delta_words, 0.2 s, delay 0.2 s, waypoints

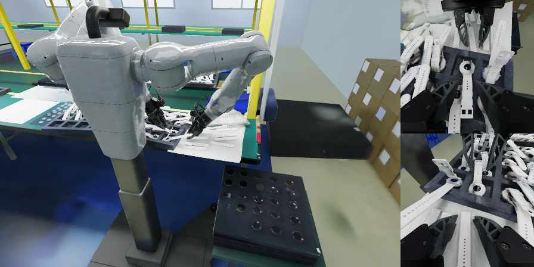R -56 602 875, -67 75 -1, -1 1 100, 38. L -188 566 905, 48 88 -3, -7 0 -100, 35. Camera 612, 0 56 83, 100 0 0

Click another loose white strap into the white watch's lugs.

R left 2 down 4 near 1 tipaway 0 open 1 L down 6 near 1 tipaway 0 close 1
